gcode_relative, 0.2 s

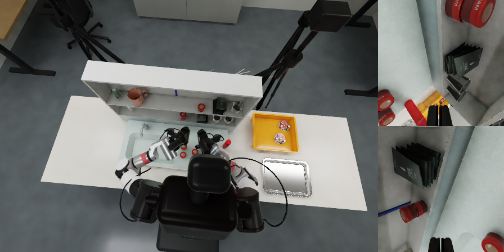R 384 -15 247, 63 23 -74, -70 -23 -67, 0. L 389 77 250, 65 -26 -71, 73 -4 68, 0. Camera 66 49 1331, 32 2 -95, 8 -100 1

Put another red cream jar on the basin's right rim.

T1 G91 G1 X32.2 Y-8.3 Z39.0 A0.5 B-0.6 C-6.1 S0.0
T2 G91 G1 X39.4 Y-7.7 Z38.0 A-0.2 B-0.6 C-5.3 S0.0
